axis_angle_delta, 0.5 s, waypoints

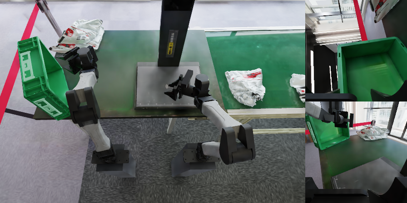R 325 -71 170, 45 86 -22, 89 -47 -1, 53. L 458 508 248, 50 85 -15, -17 -7 -98, 65. Camera -140 34 914, 47 -2 -88, -2 -100 1

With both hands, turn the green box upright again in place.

right position: 0.0 0.0 0.0; rotation: -0.06 0.87 -0.48 0.1; gripper: 5.5
left position: -1.7 1.1 3.1; rotation: 0.36 -0.92 0.14 7.4; gripper: 6.5
